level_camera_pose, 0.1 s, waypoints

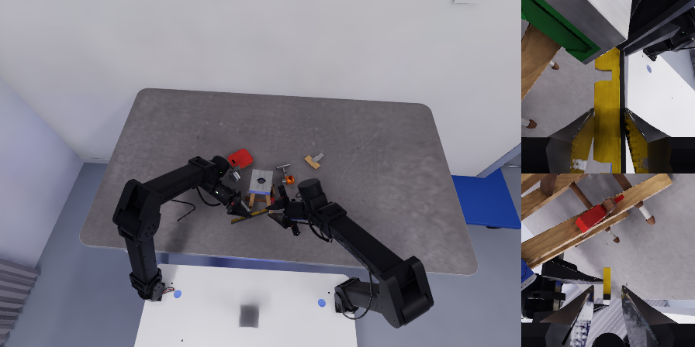R 31 847 351, -75 61 24, 32 67 -67, 22. L -38 864 350, 76 47 -45, 4 -72 -69, 25. Camera 973, 0 86 50, 100 0 0
R508712338425561524532567433022 L491716338576547455504428431025

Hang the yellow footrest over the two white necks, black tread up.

R507713339425561525532567433021 L490716338576548456504428431000
